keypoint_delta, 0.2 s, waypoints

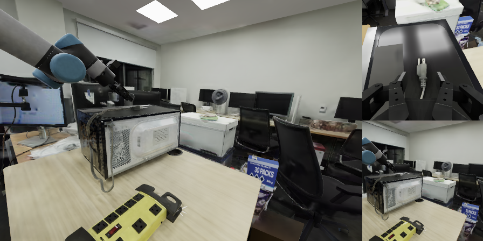R -260 55 672, 54 67 50, 66 4 -75, 47. Camera 376, 1 22 97, 100 -6 0

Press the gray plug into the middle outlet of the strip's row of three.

R504509504497500504503500497
